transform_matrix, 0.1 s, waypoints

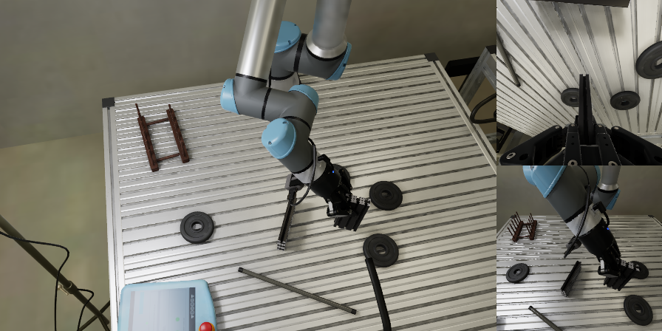R 548 48 134, 33 59 -74, -90 44 -4, 22. Camera 997 -316 1126, -53 12 -84, 22 98 0
matrix: -0.300 -0.897 0.325 0.548 -0.679 0.440 0.587 0.048 -0.670 -0.045 -0.741 0.134; gripper: 0.022

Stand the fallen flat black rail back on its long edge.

matrix: -0.136 -0.948 0.289 0.549 -0.846 0.262 0.464 0.047 -0.515 -0.182 -0.838 0.187; gripper: 0.010
